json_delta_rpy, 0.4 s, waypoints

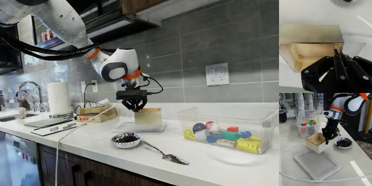R 731 65 103, 37 23 -90, -47 88 3, 6. Camera 16 -514 266, 79 61 -6, 60 -79 -9

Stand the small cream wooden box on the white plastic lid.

{"arm": {"position": {"x": 73.5, "y": 46.7, "z": -29.6}, "rotation": {"roll": -1.4, "pitch": -1.3, "yaw": -9.1}, "grip": 0.00}}
